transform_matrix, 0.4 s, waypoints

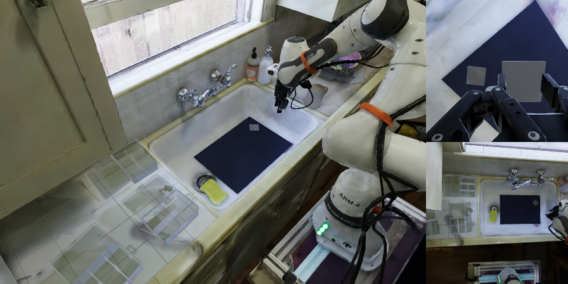R 497 -344 38, 3 0 -100, -80 60 -2, 46. Camera -49 565 868, 51 -46 -73, -67 -74 0
matrix: -0.604 -0.796 0.025 0.497 -0.797 0.604 0.000 -0.344 -0.015 -0.020 -1.000 0.038; gripper: 0.046

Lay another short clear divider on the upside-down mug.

matrix: -0.922 -0.386 -0.006 0.472 -0.386 0.922 0.009 -0.417 0.002 0.010 -1.000 0.093; gripper: 0.006
